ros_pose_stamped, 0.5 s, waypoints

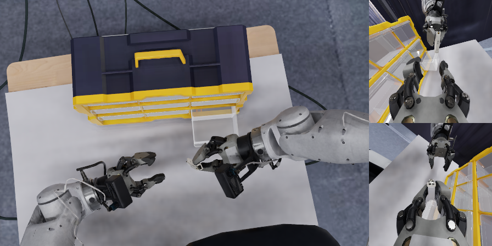R 292 -9 199, -11 90 -41, 85 30 44, 16. L 299 88 184, 25 -97 0, -90 -23 -38, 43. Camera 222 32 1275, 15 -2 -99, -15 -99 0
right_pose: {position: {x: 0.2924, y: -0.0095, z: 0.1989}, orientation: {x: -0.383, y: -0.748, z: -0.450, w: 0.302}}
right_gripper: {position: 0.0163}
left_pose: {position: {x: 0.2987, y: 0.0875, z: 0.1843}, orientation: {x: 0.465, y: -0.533, z: 0.631, w: 0.318}}
left_gripper: {position: 0.0431}

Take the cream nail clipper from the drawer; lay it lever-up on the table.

right_pose: {position: {x: 0.2938, y: -0.0019, z: 0.2004}, orientation: {x: -0.402, y: -0.713, z: -0.475, w: 0.322}}
right_gripper: {position: 0.0000}
left_pose: {position: {x: 0.2945, y: 0.0674, z: 0.1811}, orientation: {x: 0.445, y: -0.544, z: 0.632, w: 0.326}}
left_gripper: {position: 0.0382}
